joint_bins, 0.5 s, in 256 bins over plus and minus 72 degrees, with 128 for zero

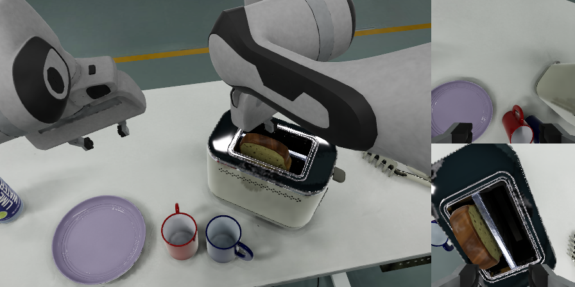R joints 5 7 8 -102 -6 94 27, 534 -153 266, -22 -14 -97, 52 -85 0, 42. L joints -5 0 1 -116 -17 114 43, 544 170 253, -2 -26 -96, 10 -96 26, 57. Camera 138 26 770, 57 -8 -81, -14 -99 0

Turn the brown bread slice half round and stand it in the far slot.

132 122 133 118 119 131 98 191 129 114 128 117 155 127 128 255
